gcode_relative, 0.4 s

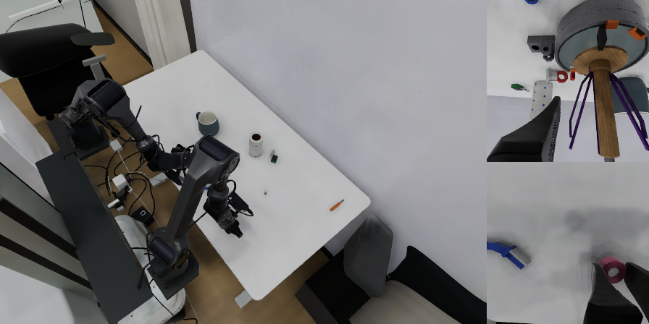R 225 -257 31, 20 2 -98, 7 -100 -1, 26. L 276 13 107, 68 17 -71, -25 97 -1, 97. Camera -2 -611 1095, 34 43 -84, 78 -62 0

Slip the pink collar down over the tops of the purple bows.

T1 G91 G1 X23.8 Y20.5 Z37.5 A1.7 B-1.7 C0.8 S0.0
T2 G91 G1 X0.1 Y-0.1 Z0.0 A0.0 B0.0 C0.0 S98.7
